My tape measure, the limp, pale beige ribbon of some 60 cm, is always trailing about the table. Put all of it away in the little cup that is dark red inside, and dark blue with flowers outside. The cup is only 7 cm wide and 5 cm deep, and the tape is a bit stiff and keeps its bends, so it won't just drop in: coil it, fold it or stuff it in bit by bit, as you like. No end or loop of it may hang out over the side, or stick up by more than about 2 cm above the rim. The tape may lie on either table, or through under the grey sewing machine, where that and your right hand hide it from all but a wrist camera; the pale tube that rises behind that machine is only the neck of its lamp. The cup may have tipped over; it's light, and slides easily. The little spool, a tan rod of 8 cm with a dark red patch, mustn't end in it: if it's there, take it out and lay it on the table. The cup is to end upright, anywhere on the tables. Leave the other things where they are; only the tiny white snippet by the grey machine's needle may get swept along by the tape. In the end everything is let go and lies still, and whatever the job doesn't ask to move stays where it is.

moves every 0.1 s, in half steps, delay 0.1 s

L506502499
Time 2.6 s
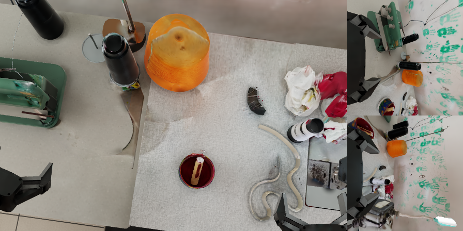C579 R569689251498527596600500502107e567646116 L432691267529560575593503462107e425660144

L512504500
R500506502496500501500e549496504 L522508498496500499500e472484501
R501510504492500499500e568496506 L528510497e462480503
R492510503490498500495 L530510495494504501500
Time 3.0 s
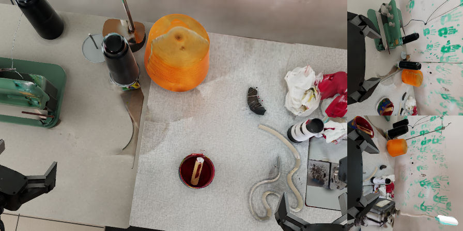C579 R570690251499529596600501501107e570646116 L434692267528560575593502463107e424659144

R495508505492500501495 L532510496
R499508506492500501494e538504510 L531508501496502499500
R499508506492500499500e547502512 L530508499e470492511
R497508507491498497495 L531504501498500498500e464488512
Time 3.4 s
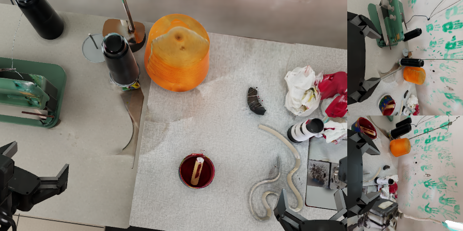C579 R569693252499535594600501500101e577646118 L440695267529563572593500462107e420659145

R497508507492500499500 L530510495494502501500
R499508506492500501495 L532510496
R499506506492500501500e520510513 L533506500498502498500
R501506506492502499500e524510512 L532508498496502499500e481504518
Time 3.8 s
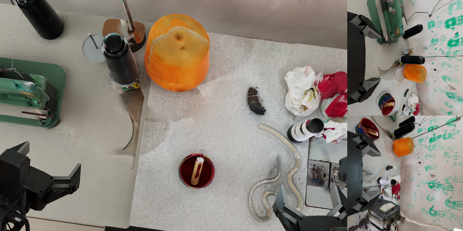C579 R569695252499542591600502500097e581648120 L445696266529565570593500462107e415658148

R499506506492500499500 L531506501496502499500e475504521
R499508506492500499495 L530508499
R501508508494500499495 L530506499498500498500
R499506508492500499494 L532506496496500499500
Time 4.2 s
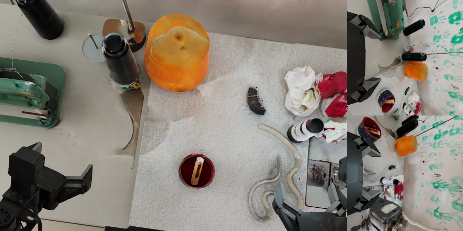C579 R569698253499548588600502500092e584651122 L451699266529567568592498462107e412660152

R501508506492500499500 L532504498496502499500e490514522
R501504508494500499495 L533504500e488512522
R501508506492502499500 L528508499496502499500
R499506508492502499495 L528510497496500499494
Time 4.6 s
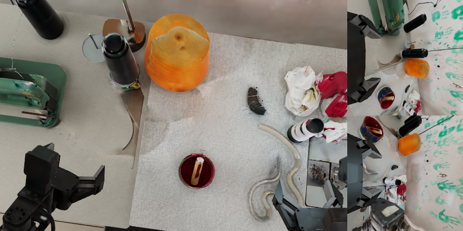C579 R569700253500554584600501499088e584654125 L457700266530569566592496461107e412663155

R501506508492500499500e516520522 L528504499498500498494e499518520
R502506510494500501500e518518521 L530506497496502499493e496516523
R504506510494500499500 L530506497
R501508506492502499495 L530506499496500499500
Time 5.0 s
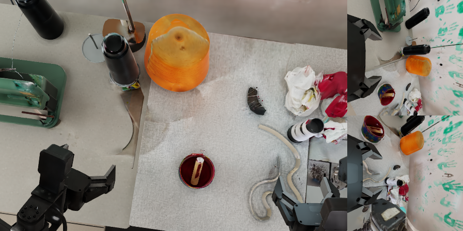C579 R568703254500560580600502499084e586659129 L463701265531570564592495461099e413667159

R501506508492502499495 L530508495
R501506508492502499494 L530504499498500498494e496516525
R504506510494502499500e511524527 L530506497496502499494e491514530
R502506510494500501495e511522527 L528506499496502499492
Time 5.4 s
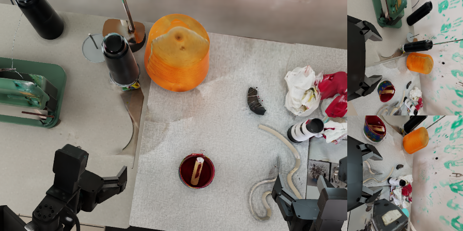C579 R568705255501565576600502497079e585663133 L468703264531572562592493462096e414670162

R503510508492500499500 L528506497496500501495
R503508508492502499495 L530504497496500499494e502516526
R501508508492502499500 L532504496e493510528
R503508508492502499495e505524532 L526506498496502501493
